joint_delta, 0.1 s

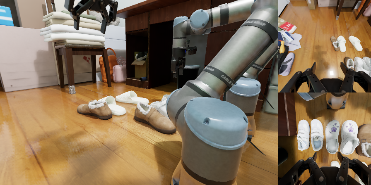R joints -71 -65 -125 -81 85 -164, 338 -273 219, 1 -9 -100, -3 100 -9, 78. L joints -44 -53 -111 -85 71 42, 371 280 414, 47 0 -88, 0 -100 -1, 88. Camera -64 522 339, 66 -71 -26, -73 -68 0

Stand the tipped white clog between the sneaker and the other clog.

R501507528464500500510
